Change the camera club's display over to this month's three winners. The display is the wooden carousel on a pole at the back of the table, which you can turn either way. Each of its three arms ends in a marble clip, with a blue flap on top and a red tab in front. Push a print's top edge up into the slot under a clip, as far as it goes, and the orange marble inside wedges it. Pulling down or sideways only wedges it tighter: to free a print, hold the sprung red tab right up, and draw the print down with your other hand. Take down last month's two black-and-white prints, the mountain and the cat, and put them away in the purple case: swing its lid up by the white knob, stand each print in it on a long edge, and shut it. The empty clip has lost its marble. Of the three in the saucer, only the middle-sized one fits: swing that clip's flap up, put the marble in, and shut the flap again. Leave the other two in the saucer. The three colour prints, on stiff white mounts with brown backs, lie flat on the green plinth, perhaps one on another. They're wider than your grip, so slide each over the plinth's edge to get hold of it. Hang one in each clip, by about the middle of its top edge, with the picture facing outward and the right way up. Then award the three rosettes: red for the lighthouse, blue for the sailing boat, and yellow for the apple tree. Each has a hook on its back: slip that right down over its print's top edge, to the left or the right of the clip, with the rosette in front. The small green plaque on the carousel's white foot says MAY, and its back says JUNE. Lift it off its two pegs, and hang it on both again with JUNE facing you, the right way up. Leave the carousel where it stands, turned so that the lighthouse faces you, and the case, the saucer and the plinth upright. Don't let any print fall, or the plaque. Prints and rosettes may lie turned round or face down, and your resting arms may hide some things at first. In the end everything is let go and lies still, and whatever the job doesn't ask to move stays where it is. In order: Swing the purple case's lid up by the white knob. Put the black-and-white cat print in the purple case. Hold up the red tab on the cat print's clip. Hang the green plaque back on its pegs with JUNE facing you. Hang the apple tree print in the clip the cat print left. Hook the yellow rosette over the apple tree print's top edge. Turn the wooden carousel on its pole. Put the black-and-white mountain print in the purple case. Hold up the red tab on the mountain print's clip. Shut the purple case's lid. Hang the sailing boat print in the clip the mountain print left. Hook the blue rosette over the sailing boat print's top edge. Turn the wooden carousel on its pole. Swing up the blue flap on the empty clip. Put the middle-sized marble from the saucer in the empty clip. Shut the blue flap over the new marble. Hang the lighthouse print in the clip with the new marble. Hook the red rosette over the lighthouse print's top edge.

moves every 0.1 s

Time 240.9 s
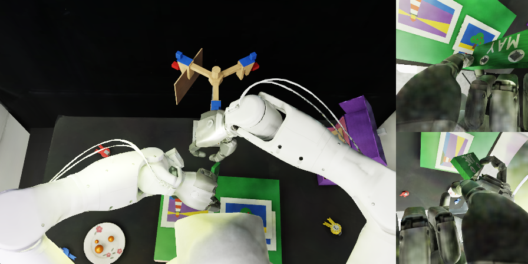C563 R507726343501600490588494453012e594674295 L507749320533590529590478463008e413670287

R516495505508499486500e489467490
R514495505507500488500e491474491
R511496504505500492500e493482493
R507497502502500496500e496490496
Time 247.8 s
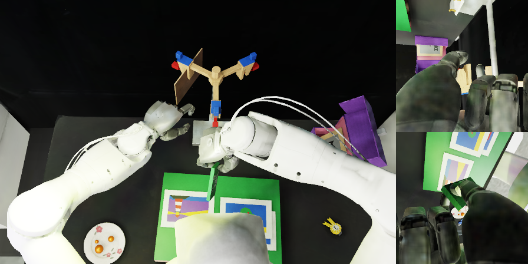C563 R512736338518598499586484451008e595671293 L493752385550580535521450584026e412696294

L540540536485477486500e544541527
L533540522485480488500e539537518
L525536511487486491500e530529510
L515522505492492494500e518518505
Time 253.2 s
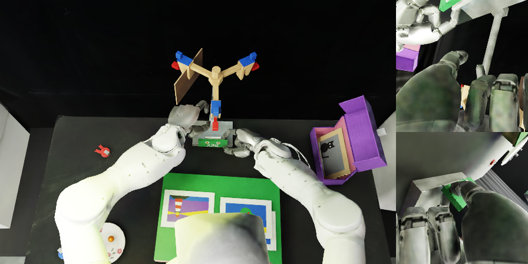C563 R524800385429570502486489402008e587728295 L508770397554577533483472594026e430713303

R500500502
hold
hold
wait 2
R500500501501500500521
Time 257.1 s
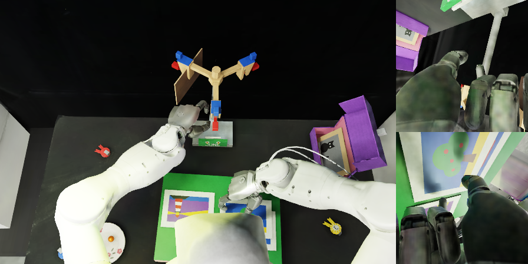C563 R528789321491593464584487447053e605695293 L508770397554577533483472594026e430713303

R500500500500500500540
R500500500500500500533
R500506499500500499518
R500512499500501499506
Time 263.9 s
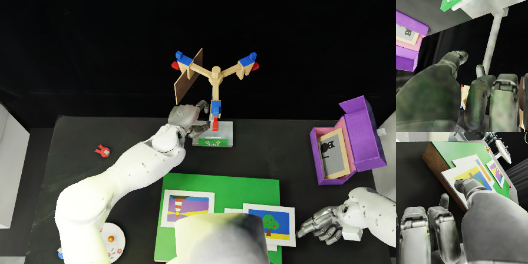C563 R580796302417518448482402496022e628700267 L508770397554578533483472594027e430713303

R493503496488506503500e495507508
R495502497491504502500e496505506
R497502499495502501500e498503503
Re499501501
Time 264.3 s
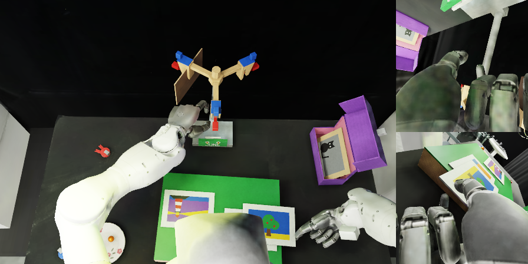C563 R578797301414510450485401507022e626702270 L508770397554578533483472594027e430713303

hold
hold
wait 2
R495500497
R491500494
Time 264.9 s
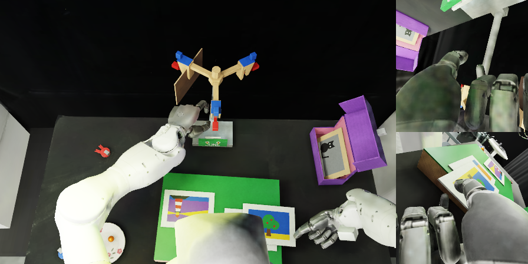C563 R576797300414509450485401508022e626702270 L508770397554578533483472594027e430713303

R491500494
R492500495e498492504
R493500496e497491507
R493499497
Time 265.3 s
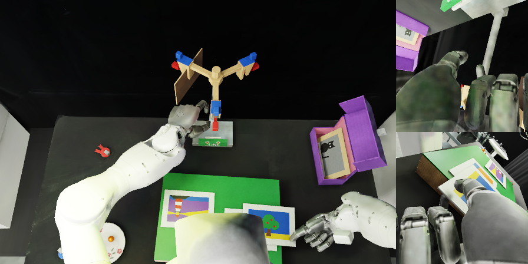C563 R573797298414509450485401508022e626700271 L508770397554578533483472594027e430713303

R494500497
R498500499501500499478
R500500500501500499478
hold
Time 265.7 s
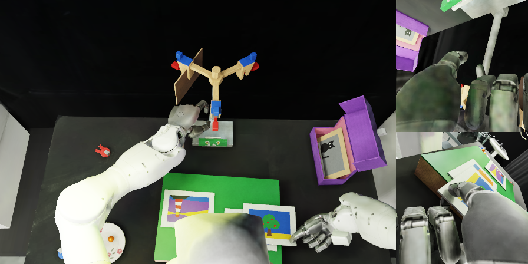C563 R571796297414510450484402507002e626699270 L508770397554578533483472594027e430713303

Re498498504
Re498498504
R500494500499500502500
R500489500498501503500
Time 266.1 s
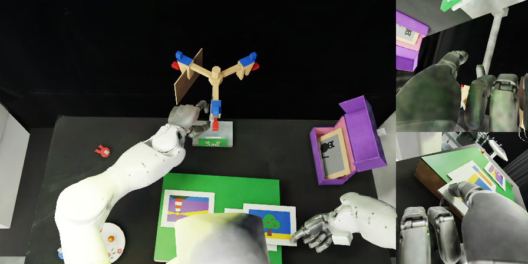C563 R571795297414508450486401508002e626698271 L508770397554578533483472594027e430713303

R500487500498501503500
R500486500498501504500
R500489500498501503500e496490506
R500495499e495491508
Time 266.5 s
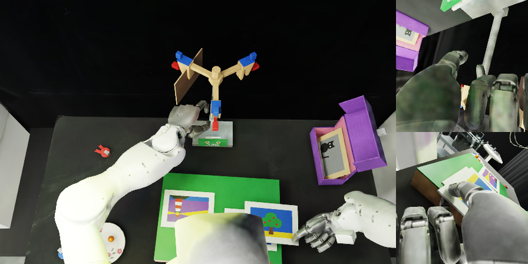C563 R572790297413504451490401511002e626696270 L508770397554578533483472594027e430713303

hold
hold
hold
hold
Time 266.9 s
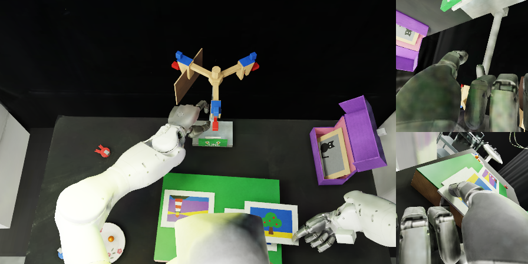C563 R571790297413504451490401511002e626695271 L508770397554578533483472594027e430713303

hold
hold
L492494500499501501500e493496498
L471478498497503503500e475484492
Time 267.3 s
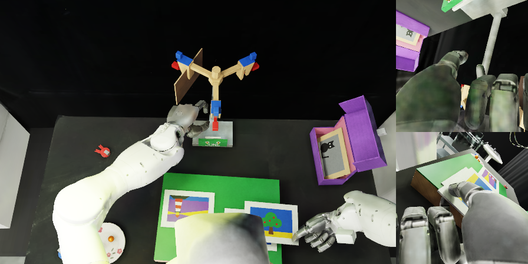C563 R571790297413503451490401511002e625695271 L505768396554579530486473595027e427711301

L449459494495506505500e458472483
L441449487495507505500e452469474
L447452481495506504500e457474471
L464468485497504502500e472484478
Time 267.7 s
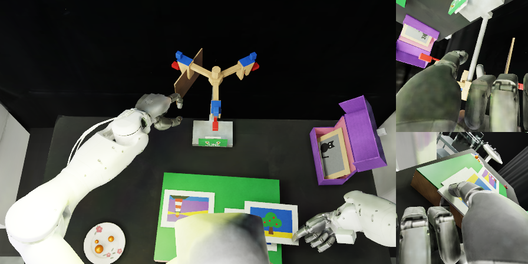C563 R571790297413503451490401511002e625695271 L484749390551584519496480598027e410701292

L486487494e490494491
L498498499
hold
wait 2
L482486497498500501500e491494491
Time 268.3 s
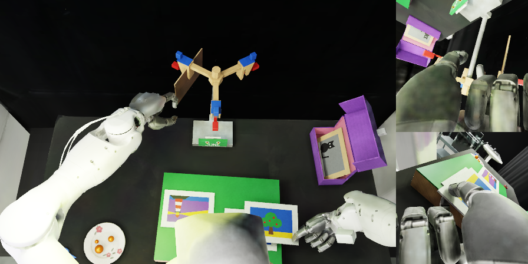C563 R571790297413503451490401511002e625695271 L480746389550585518498481598027e406699289

L446455487496499501500e472483470
L423434476495498499500e462479452
L438447475496498497500e471487459
L474477488e488496481
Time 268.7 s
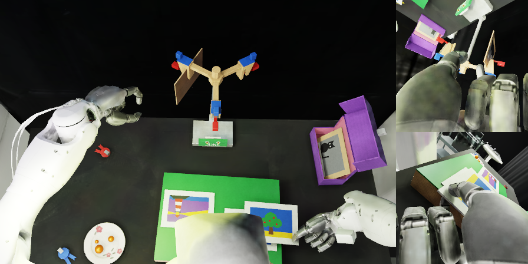C563 R571790297413503451490401511002e625695271 L456726381551585513496487599027e396693275

L496496498
hold
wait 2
R490494526511496498500e496496506
R469476573533490494500e489487515
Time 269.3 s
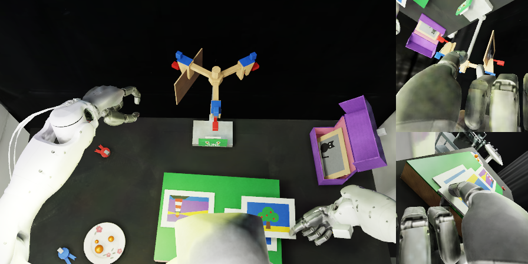C563 R568787307415513448487401495002e624694273 L456725381552585513495487599027e395693275

R463467580537489495500e488484516
R481481538518495498500e493492508
R497497506
hold
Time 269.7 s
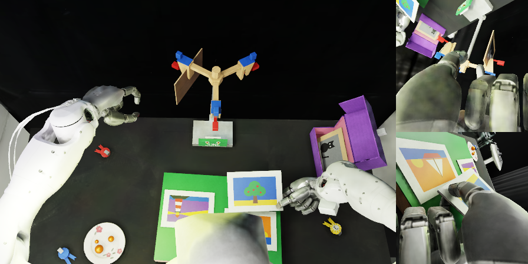C563 R560781322420529448485405471002e622690276 L456725381552585513495487599027e395693275

hold
hold
R500503507502500499500e498502503
R497508526510500497500e493506510
R492513550520500495500e487511518
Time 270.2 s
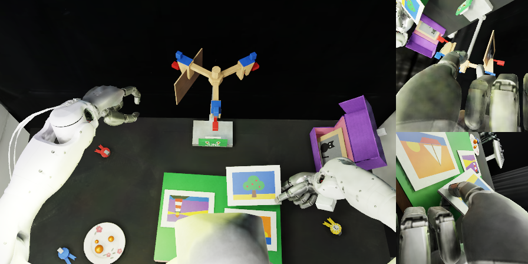C563 R560783330421537452482410460002e619693279 L456725381552585513495487599027e395693275

R484514570528500495500e481519523
R474511581534499497500e476526526
R464505582537497500500e472532526
R457499577538497503500e469537523
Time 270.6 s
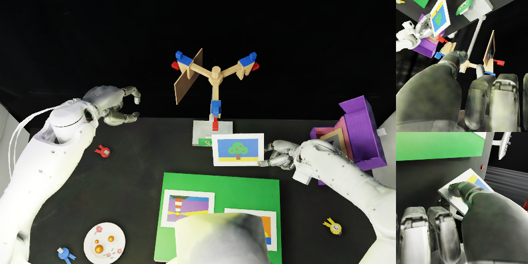C563 R548786366423559477480444420002e609704289 L456725381552585513495487599027e395693275

R455495565537497505500e469539518
R459494550533497505500e471538512
R467495535527498504500e474533507
R476497521520499504500e480525503
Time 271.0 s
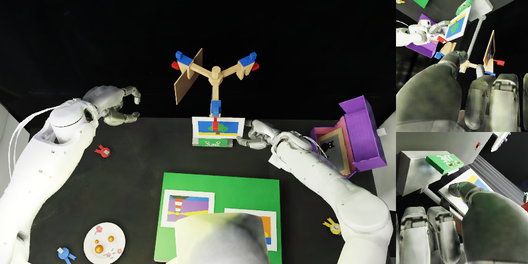C563 R532783386419559503486485402002e598718294 L456725381552585513495487599027e395693275

R486499511511500503500e488515501
R495500503504500501500e496506500
hold
hold
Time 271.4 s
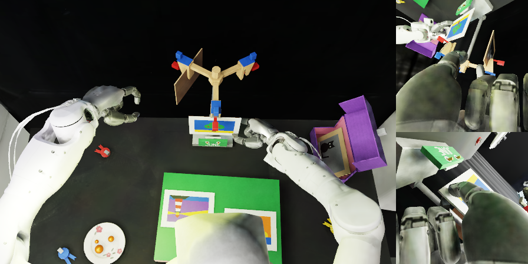C563 R530783388418557507486491401002e595721295 L456725381552585513495487599027e395693275

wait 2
R500496502500499500500
R500492504499497500500
R499492504
R499494504
